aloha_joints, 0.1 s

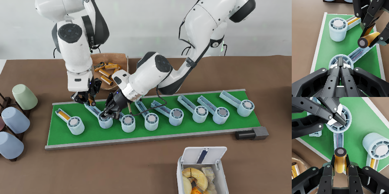R joints 21 2 -3 -125 -1 128 -27, 512 -240 122, 0 -1 -100, 71 -70 1, 21. L joints -14 44 -40 -93 -9 160 55, 565 -183 97, 10 -65 -75, -99 -14 -1, 0. Camera 1055 -47 880, -59 4 -80, 4 100 2
[-0.237, 0.762, -0.695, -1.623, -0.151, 2.788, 0.958, 0.00, 0.362, 0.033, -0.058, -2.183, -0.012, 2.235, -0.464, 0.24]

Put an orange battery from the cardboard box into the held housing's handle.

[-0.233, 0.769, -0.696, -1.636, -0.152, 2.797, 0.965, 0.00, 0.367, 0.058, -0.053, -2.168, -0.004, 2.244, -0.464, 0.00]
